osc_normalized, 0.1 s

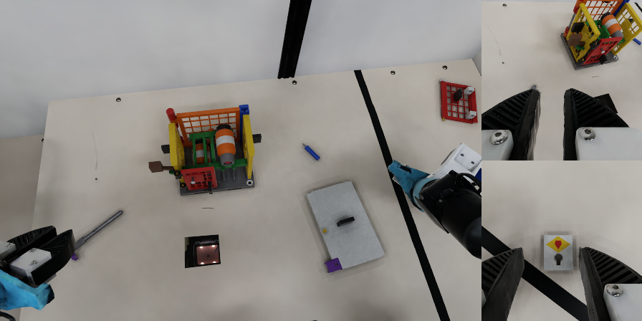R 297 -420 36, 31 -40 -86, -79 -61 0, 52. L 251 230 200, 64 -44 -63, -36 -89 27, 19. Camera 119 -21 686, 41 -5 -91, -13 -99 0

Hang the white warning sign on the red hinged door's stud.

[0.005, -0.008, -0.017, 0.000, 0.000, 0.000, -0.03, 0.000, 0.000, 0.000, 0.000, 0.000, 0.000, 0.58]
